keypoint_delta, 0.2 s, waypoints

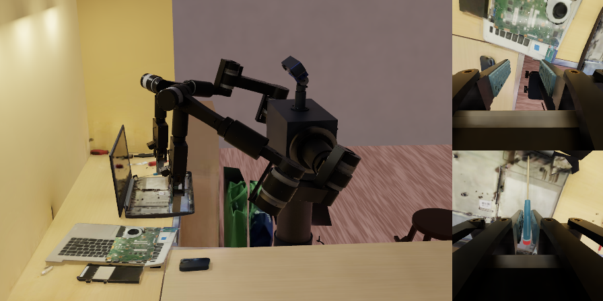R -266 762 1860, -6 100 5, -35 -7 94, 12. L -157 683 1391, -9 100 -1, -23 -1 97, 47. Base. Camera 832, 0 34 94, 100 0 0

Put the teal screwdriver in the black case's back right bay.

R500512500495499511504501488 L500500500498500504501500495 B500500500
